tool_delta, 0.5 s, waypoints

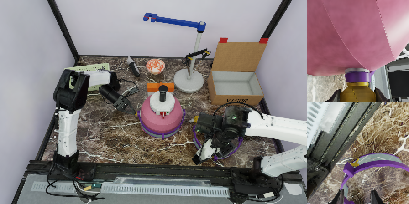R 248 728 263, 4 100 0, -55 2 83, 34. L -95 767 460, 78 32 -54, 2 -87 -49, 41. Camera 863, 0 83 56, 100 0 0

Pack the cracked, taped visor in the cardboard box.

R482478519499503527501 L500500500500500500490
